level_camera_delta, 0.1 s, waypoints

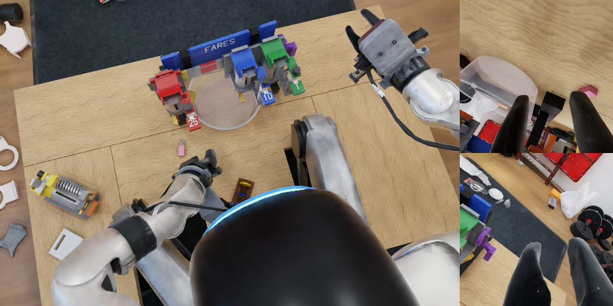R 198 479 310, -43 28 86, 68 -53 51, 21. L -56 713 151, 11 80 59, -85 38 -36, 36. Camera 942, 0 97 22, 100 0 0

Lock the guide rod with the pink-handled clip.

R502495504502501497499 L490502506504511512499
